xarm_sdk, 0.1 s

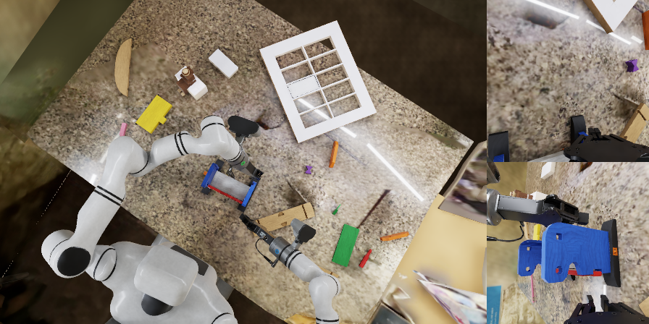R 246 -91 73, 13 82 -56, 3 -57 -82, 16. L 380 -57 68, -7 -41 -91, 5 -91 41, 3. Camera 292 -54 1163, 10 5 -99, 48 -88 1
right.set_servo_cartesian([246.5, -91.0, 72.5, -124.3, -5.8, -5.3])
right.set_gripper_position(213)
left.set_servo_cartesian([379.9, -56.5, 68.0, 155.9, 4.6, 0.9])
left.set_gripper_position(44)

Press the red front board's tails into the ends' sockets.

right.set_servo_cartesian([246.5, -89.1, 62.8, -122.0, -2.3, -10.9])
right.set_gripper_position(209)
left.set_servo_cartesian([380.3, -58.0, 63.5, 155.8, 4.3, 1.1])
left.set_gripper_position(53)
